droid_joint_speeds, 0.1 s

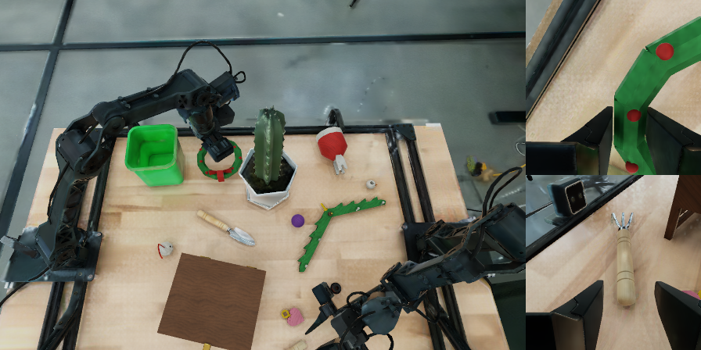R joints 36 104 19 60 6 4, -206 -133 47, -44 79 -42, 88 47 -2, 35. L joints 43 132 111 -69 0 7, 297 123 60, 0 -1 -100, -82 -58 0, 20. Camera -149 -7 843, 40 -2 -91, -3 -100 1

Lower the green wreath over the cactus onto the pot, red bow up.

[0.00, 0.00, 0.00, 0.00, 0.00, 0.00, 0.55, 0.03, -0.14, 0.21, -0.31, -0.02, 0.02, 0.90]
